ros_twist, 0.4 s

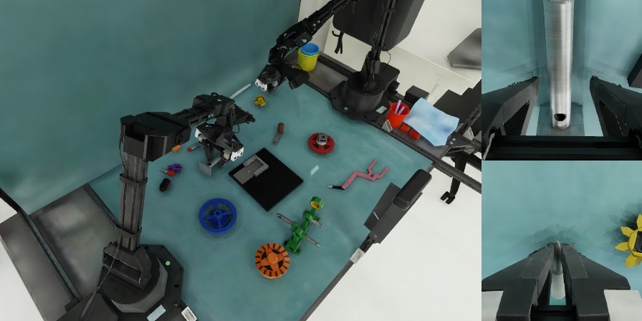R 263 -279 20, 14 1 -99, -1 100 1, 4. L 155 87 23, -3 26 -97, -99 -13 -1, 43. Camera -332 450 824, 43 -42 -80, -69 -72 0

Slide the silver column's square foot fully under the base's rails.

right_twist: {linear: {x: 0.000, y: 0.000, z: 0.001}, angular: {x: 0.00, y: 0.00, z: 0.00}}
right_gripper: {position: 0.000}
left_twist: {linear: {x: 0.001, y: 0.000, z: 0.001}, angular: {x: -0.02, y: 0.01, z: -0.01}}
left_gripper: {position: 0.003}
